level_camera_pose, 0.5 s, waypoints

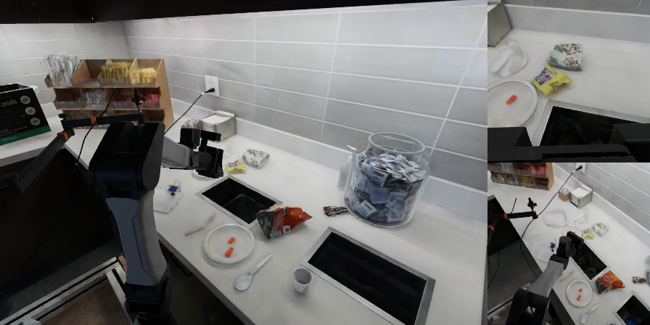R -102 471 746, 45 48 76, 87 -3 -50, 30. Camera 575, -1 49 87, 100 2 0
R475618436545548576587497450030

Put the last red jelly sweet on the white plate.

R462624473545560567586493449030
